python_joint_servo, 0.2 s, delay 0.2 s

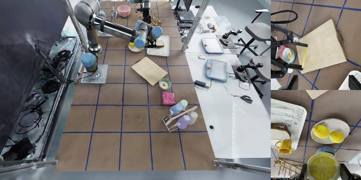R joints 80 -79 93 -87 -49 63, 540 -148 269, -13 69 -71, -98 -18 0, 58. L joints -102 -103 -95 -60 50 144, 536 -51 303, 4 -66 -75, -34 69 -64, 84. Camera 423 -1126 1010, 1 49 -87, 100 0 1
right.servo_j([1.401, -1.375, 1.630, -1.518, -0.860, 1.097])
right.gripper.move(0.058)
left.servo_j([-1.780, -1.791, -1.649, -1.055, 0.873, 2.519])
left.gripper.move(0.084)

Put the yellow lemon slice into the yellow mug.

right.gripper.move(0.017)
left.servo_j([-1.851, -1.783, -1.688, -0.835, 0.882, 2.564])
